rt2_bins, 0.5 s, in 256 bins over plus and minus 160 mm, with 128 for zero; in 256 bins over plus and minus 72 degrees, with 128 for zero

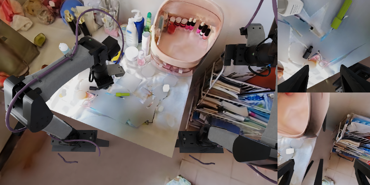R 279 -356 308, 50 1 -87, 1 -100 0, 90. L 239 159 141, -6 8 -100, -88 -47 1, 48. Camera -39 -5 796, 33 0 -94, 1 -100 0

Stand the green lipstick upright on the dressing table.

0 128 128 128 128 128 128 0 118 78 81 147 137 92 120
